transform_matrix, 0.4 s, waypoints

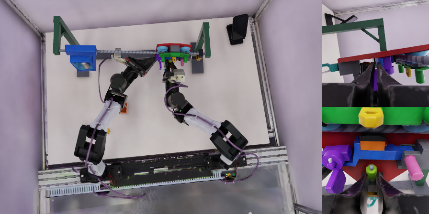R 446 -68 257, 99 -7 14, -5 -99 -12, 13. L 462 4 276, 72 -69 8, -12 -2 99, 2. Camera 40 21 1391, 19 -3 -98, -10 -99 1
right matrix: -0.145 -0.051 0.988 0.446 -0.114 -0.991 -0.068 -0.068 0.983 -0.123 0.138 0.257; gripper: 0.013
left matrix: 0.684 -0.119 0.719 0.462 0.723 -0.015 -0.691 0.004 0.093 0.993 0.075 0.276; gripper: 0.002

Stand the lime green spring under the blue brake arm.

right matrix: -0.008 -0.057 0.998 0.447 -0.074 -0.996 -0.057 -0.069 0.997 -0.074 0.004 0.241; gripper: 0.000
left matrix: 0.684 -0.120 0.719 0.462 0.723 -0.016 -0.690 0.004 0.094 0.993 0.076 0.276; gripper: 0.003
